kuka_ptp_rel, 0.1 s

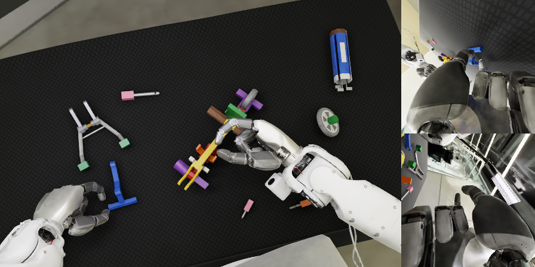R joints 16 -43 46 105 -62 -10 8, 398 -15 187, 4 100 4, -96 3 26, 12, tips -39 -86 192, -37 -104 192, -20 -77 100, 0 -78 94, 18 -84 82. L joints 108 -68 -65 103 -65 -22 2, 359 262 37, -9 -50 -86, 97 15 -19, 23, tips -43 80 193, -41 111 193, -22 77 101, -3 78 96, 16 84 85. Camera 239 62 940, 25 -6 -97, -24 -97 0

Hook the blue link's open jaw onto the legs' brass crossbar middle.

R: GRIP(13.7)
L: PTP_REL {A1 -0.93, A2 0.68, A3 0.29, A4 -0.32, A5 0.30, A6 -0.73, A7 -0.03}
L: GRIP(24.8)
